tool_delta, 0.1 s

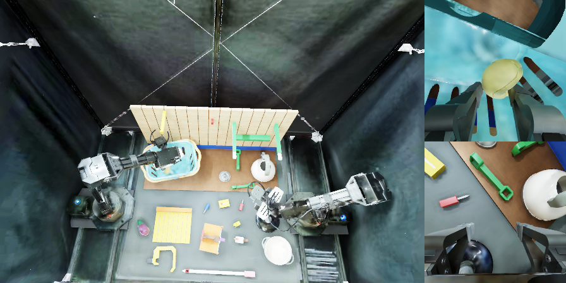R 261 1150 265, -21 86 47, 61 -25 75, 64. L -208 1158 429, -34 93 13, -79 -21 -58, 31. Camera 1228, 2 90 44, 100 -2 0

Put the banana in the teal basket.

R500500500500500500500 L501499508499500499469
